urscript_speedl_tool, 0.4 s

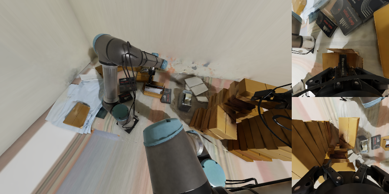R 584 346 220, 25 88 40, -85 0 53, 87. L 39 666 669, -16 86 -48, 18 50 85, 24. Camera 760, 0 80 60, 100 0 0

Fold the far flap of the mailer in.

speedl(in_tool([0.000, 0.000, 0.000, 0.00, 0.00, 0.00]), a=5) # right
rq_move(2) # right
speedl(in_tool([0.001, 0.008, 0.001, 0.00, 0.00, 0.00]), a=5) # left
rq_move(254) # left
